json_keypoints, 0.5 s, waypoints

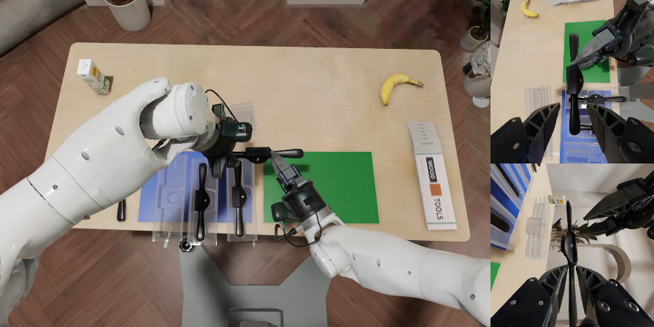R 527 -13 171, 81 59 3, -3 -1 100, 13. L 521 81 204, 11 -34 -94, -99 -7 -9, 42. Camera 293 32 854, 29 3 -96, 7 -100 -1
{"right": {"points": [430.2, -84.2, 166.8, 527.5, -13.2, 154.3, 526.4, -13.5, 186.8]}, "left": {"points": [508.4, 121.4, 316.3, 490.4, 78.8, 201.3, 551.7, 83.2, 206.6]}}

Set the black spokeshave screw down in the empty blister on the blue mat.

{"right": {"points": [430.1, -84.2, 166.5, 527.3, -13.3, 160.2, 526.6, -13.5, 180.2]}, "left": {"points": [509.2, 112.6, 290.5, 491.3, 68.8, 175.9, 552.8, 74.2, 181.0]}}
